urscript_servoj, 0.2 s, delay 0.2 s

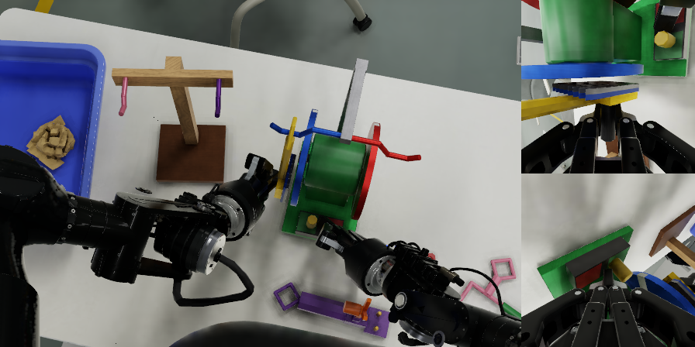R joints 48 -3 -23 48 -43 -17 11, 382 0 46, 52 59 -62, -15 77 62, 0. L joints -59 17 14 -87 -27 43 -18, 413 104 113, 68 -24 -69, -71 1 -70, 17. Camera 78 32 1034, 35 9 -93, 25 -97 0
servoj([0.8330, -0.0593, -0.4071, 0.8395, -0.7533, -0.2924, 0.1882]) # right
rq_move(255) # right
servoj([-1.0330, 0.2951, 0.2405, -1.5220, -0.4781, 0.7468, -0.3140]) # left
rq_move(204) # left

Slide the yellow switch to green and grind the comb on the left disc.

servoj([0.8349, -0.0547, -0.4055, 0.8401, -0.7557, -0.2901, 0.1984]) # right
rq_move(254) # right
servoj([-1.0568, 0.2481, 0.3212, -1.4667, -0.5581, 0.6938, -0.3798]) # left
rq_move(255) # left
